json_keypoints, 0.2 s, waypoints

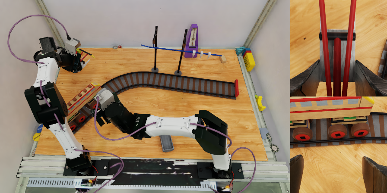R 220 222 187, 67 70 -27, 72 -69 0, 73. L 489 399 148, 66 -33 -68, -47 -88 -4, 42. Camera -178 10 953, 51 3 -86, 2 -100 -2
{"right": {"points": [139.8, 138.6, 219.1, 186.3, 254.1, 186.6, 253.2, 189.9, 186.5]}, "left": {"points": [409.6, 438.4, 229.5, 474.0, 372.2, 146.9, 503.3, 426.5, 149.3]}}

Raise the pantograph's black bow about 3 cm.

{"right": {"points": [139.3, 139.4, 220.0, 186.2, 254.3, 186.7, 252.4, 190.6, 186.7]}, "left": {"points": [363.2, 445.3, 244.5, 432.8, 385.1, 163.7, 454.8, 428.8, 164.9]}}
